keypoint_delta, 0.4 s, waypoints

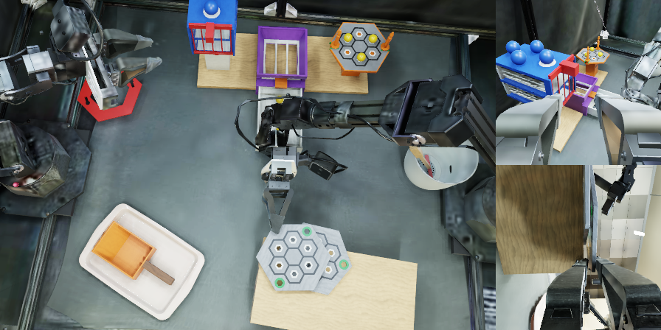R 61 806 130, 1 -1 -100, 1 -100 1, 4. L -151 646 393, 87 27 40, 42 0 -91, 29. Camera 916, 1 96 30, 100 -1 0

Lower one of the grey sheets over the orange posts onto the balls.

R608357587411547527413557517 L500500500502500496498500504
